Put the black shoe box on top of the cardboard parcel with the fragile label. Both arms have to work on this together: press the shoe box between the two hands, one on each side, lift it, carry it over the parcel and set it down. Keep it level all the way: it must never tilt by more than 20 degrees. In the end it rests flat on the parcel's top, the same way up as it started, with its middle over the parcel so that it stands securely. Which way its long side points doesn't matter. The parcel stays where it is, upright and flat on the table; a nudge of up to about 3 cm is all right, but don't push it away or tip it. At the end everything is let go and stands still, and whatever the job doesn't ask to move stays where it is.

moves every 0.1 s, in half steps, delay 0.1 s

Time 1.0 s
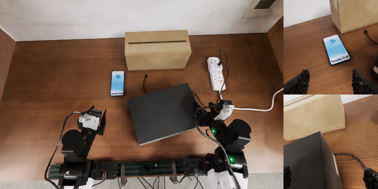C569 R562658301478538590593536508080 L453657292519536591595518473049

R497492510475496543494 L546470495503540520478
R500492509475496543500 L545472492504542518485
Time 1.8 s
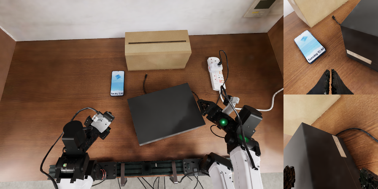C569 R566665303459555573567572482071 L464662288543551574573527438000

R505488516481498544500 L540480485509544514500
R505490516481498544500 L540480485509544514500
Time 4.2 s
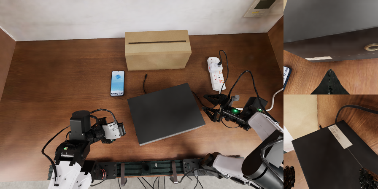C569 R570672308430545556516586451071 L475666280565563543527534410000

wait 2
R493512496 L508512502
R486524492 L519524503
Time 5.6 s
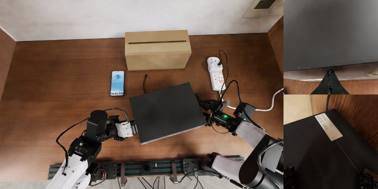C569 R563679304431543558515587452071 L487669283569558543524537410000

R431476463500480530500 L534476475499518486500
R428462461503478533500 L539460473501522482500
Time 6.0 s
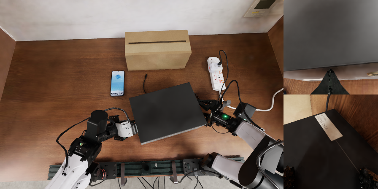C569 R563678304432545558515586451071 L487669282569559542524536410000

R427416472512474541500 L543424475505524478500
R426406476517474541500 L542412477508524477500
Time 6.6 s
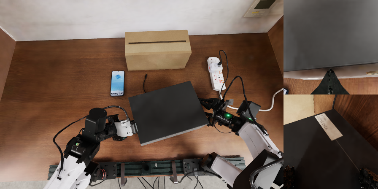C569 R563672304432547557517585450071 L487663282568561541524534409000

R427382492515472544500 L540394494520530479500
R427378497514472546500 L540390501525532479500
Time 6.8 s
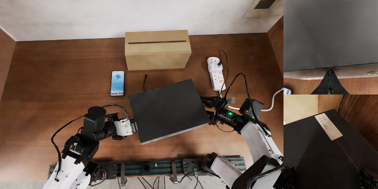C569 R563668304432547557517585451071 L487659283568560541523535409000

R425370509514470546500 L538388518533534481500
R422366515513470548500 L537388529537536481500
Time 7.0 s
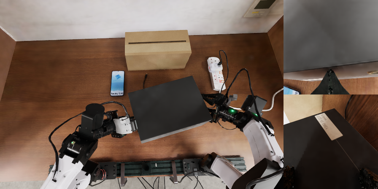C569 R563662307432546557517585451071 L488653286569558543521540411000

R420366518513468548500 L535392537541538483500
R419374515510466549500 L535396537543540484500
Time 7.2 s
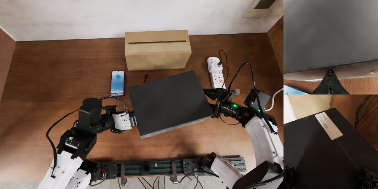C569 R563657311431545557517586452071 L487649290570556545520545413000

R418380513506466548500 L537402533543540484500
R418384508506464548500 L537404529543540484500
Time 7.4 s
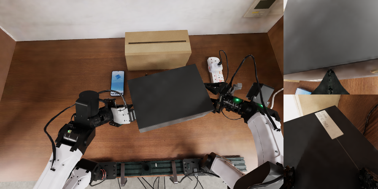C569 R563651316430543557516587453071 L487644297570552548517554417000

R419384507507464547500 L540408524540540485500
R418386506508464545500 L540412519537540486500
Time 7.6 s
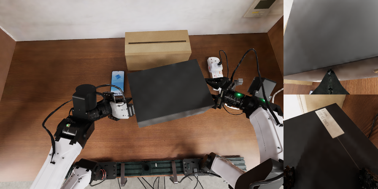C569 R563649318429543556515587452071 L486641301571549550515559421000

R417386503510464544500 L540418515535538485500
R416386500511464542500 L539420512534538487500
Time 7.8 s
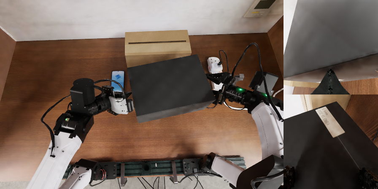C569 R563644322428542556513587452071 L486636307572545552512567426000

R415388497509462541500 L541424508532538488500
R416390496509462541500 L542428507530538487500
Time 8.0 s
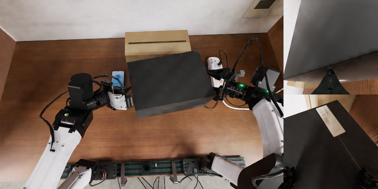C569 R563641325428541555512587452071 L486633310573542554510571430000

R414392495510462540500 L542432502528538486500
R413396492510462540500 L543436500527540487500
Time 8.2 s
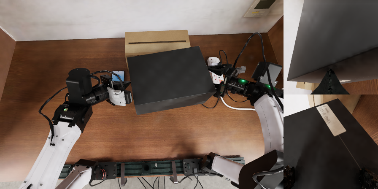C569 R563640327427541555512586451071 L486631313574540555509574434000

R412396491509460541500 L544438499527540487500
R410398490509460541500 L547440498527540487500
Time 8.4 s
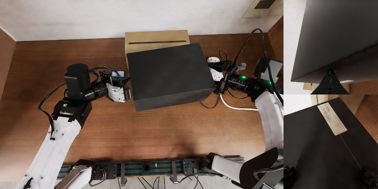C569 R562637329427540555511586451071 L485629317575537555508578437000

R408400489510458540500 L548444494527542487500
R406398486512456541500 L549448493527542487500
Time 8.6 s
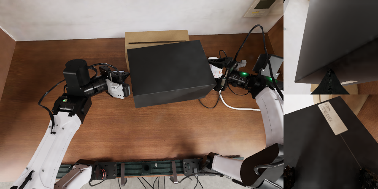C569 R562636332426540554509586450071 L485626321576533556506582443000

R403400486512456541500 L552454492527544487500
R399402484512454541500 L554458493527544487500
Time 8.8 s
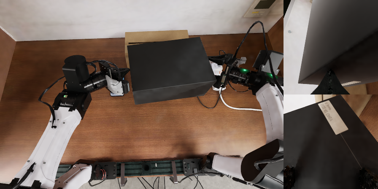C569 R562635334425539554509586450071 L485625324577531556505584447000

R399404493512454541500 L554462502532546488500
R397406501515454540500 L553464511535548489500
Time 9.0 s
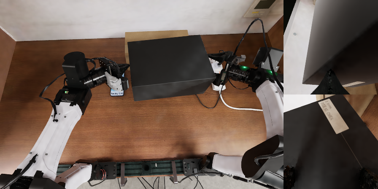C569 R562634337424539553508585449071 L485624328578527556504588452000

R396408508515454540500 L553470519539550491500
R395412509510454540500 L556472523540550492500
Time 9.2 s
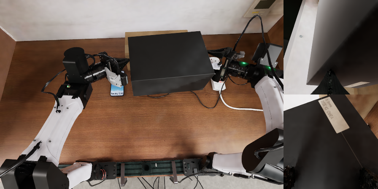C569 R562633341424537553507586450071 L485624334580522556503592460000

R394414511511454538500 L556476526542550493500
R393414513512454536500 L556478526542550493500
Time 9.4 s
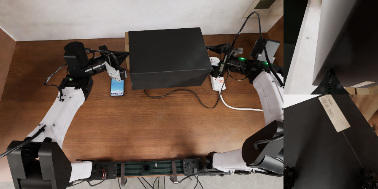C569 R562633346423535553505586449071 L484623341582516555501596471000

R395414493512454533500 L558480497528546495500
R393414492510454533500 L558482497527544496500
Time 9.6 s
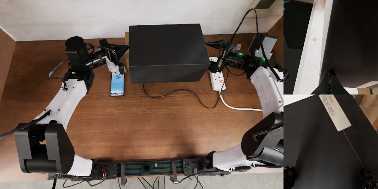C569 R561634351421533552503586449071 L483624349585509553500598482000

R394414499512454533500 L562478506534546496500
R395414496512456532500 L563482502530544496500
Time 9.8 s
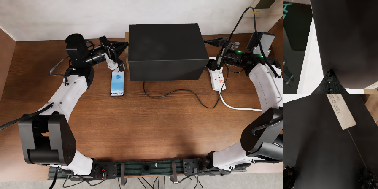C569 R561633354421532552502586449071 L483623352586506551500599488000

R393420497512454529500 L562494508524542497500
R391420500510454528500 L560492514529542497500
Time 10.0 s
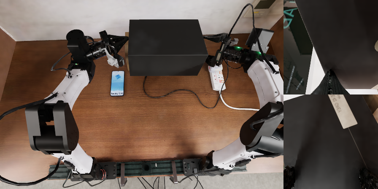C569 R560633358420530551500586449071 L483623359588501548500600498000

R394418495511456526500 L563490505524540497500
R391424491512456525500 L562498506521538500500
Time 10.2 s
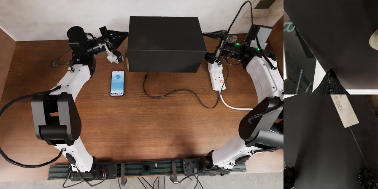C569 R560633362419529550499586449071 L483623364589496545501600508000

R390422498514458525500 L564494512523538499500
R392426503515458524500 L567494518526538498500
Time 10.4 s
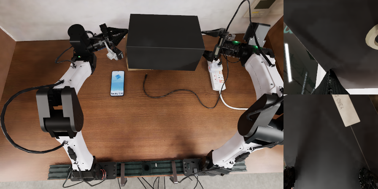C569 R560632365418528550499587450071 L483622369590492542501599516000

R391432500510458524500 L567502518521536500500
R391436496511458522500 L569506512516534500500
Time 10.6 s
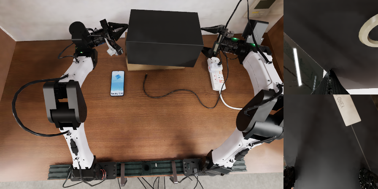C569 R559633368418527550497587450071 L482623373591489540502597522000

R390438493512460520500 L569504507516532500500
R392452490510460519500 L572516502513530500500
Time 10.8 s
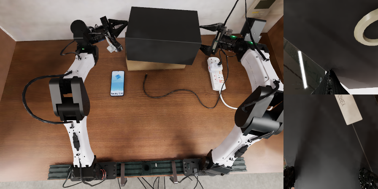C569 R559633372417524550496587451071 L482624379592485536503595530000

R393464488509460516500 L573528499511528501500
R395476484509462516500 L575538488506526501500
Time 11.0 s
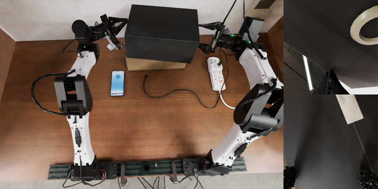C569 R558633373416523549496587451071 L482625382593483534504594534000

R397484481509464514500 L577544480502526501500
R396490474504466514500 L578544474498526504500
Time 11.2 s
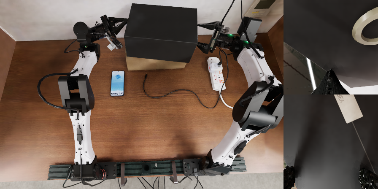C569 R558635375415522548496588453071 L481627384593482533505592538000

R397494467502466513500 L580548473494524503500
R398504466500468513500 L580558470491524504500
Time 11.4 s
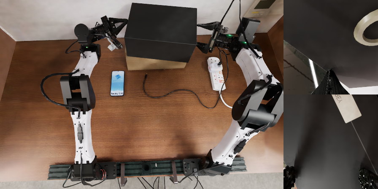C569 R558636376415521548496589455071 L481628384593481532505591540000

R399516468496468512500 L580570470488526505500
R408534473487474511500 L575584475481524506500
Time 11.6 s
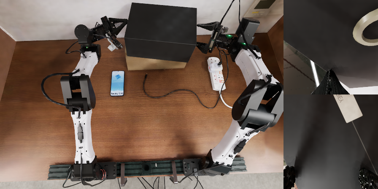C569 R558636376415519548496590457071 L481628384593480532505590542000

R417550478484480509500 L566598479477524506500
R433554485483486507500 L546596491475518505500
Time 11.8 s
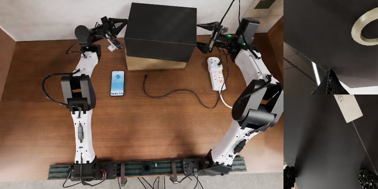C569 R558636376414518548495590458071 L481628384593479531505590543000

R447554489479492505500 L530592498474512502500
R457556495478496502500 L518588505472508501500
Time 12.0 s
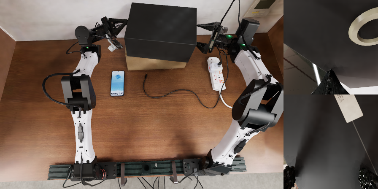C569 R558636376414518548495590458070 L481629384593479531505590543000

R457556495478496502500 L519580503473506499500
R467552498481498501500 L510568507476504498500
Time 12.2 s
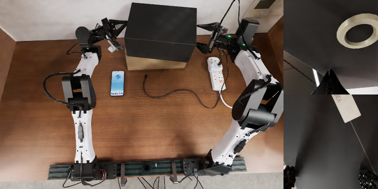C569 R558637376414519548495590456070 L481631384593480531505590542000

R475548500484498500500 L501560510476502498500
R481546501484500500500 L495558513477500497500
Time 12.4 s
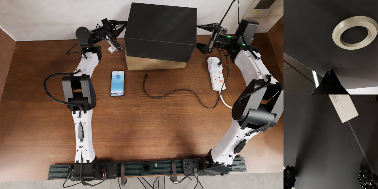C569 R558638376414519547494588453070 L481632384593481530505591541000

R485540503489502499500 L491552513480498496500
R490530506492502498500 L485546515481496497500
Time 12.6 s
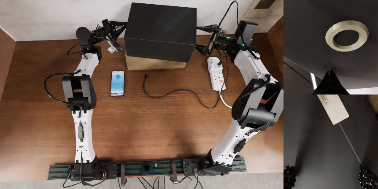C569 R557640376414520547494587451070 L481634384594482530505592538000

R494524506495504497500 L482536517484494496500
R499524506495504497500 L477530517485492494500
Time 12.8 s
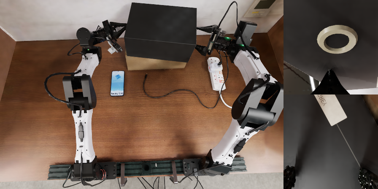C569 R557640376414520547494587451070 L481635384594482530505593537000

R503522506495506497500 L476526519487492495500
R503522506495506497500 L476526519487492495500
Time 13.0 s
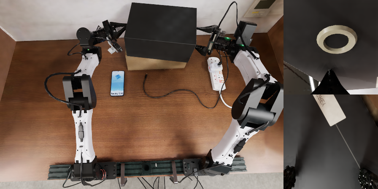C569 R557640376414520547494587451070 L481635384594482530506593537000

R501522507495504497500 L479526518487492495500
R499522506495504497500 L477524517487492495500
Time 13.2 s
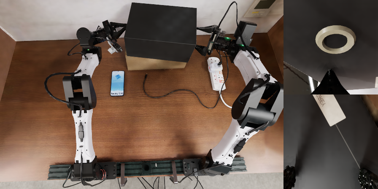C569 R557640376414520547494587450070 L481635384594483530506593537000

R499520506496504495500 L477524517489492494500
R498518508497504496500 L479524518489492494500
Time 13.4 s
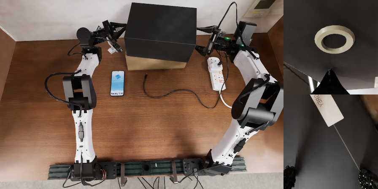C569 R557641375414521547493586450070 L481635385594483530506593536000

R498516508498504495500 L479524518489492494500
R501512507 L481518515491492495500
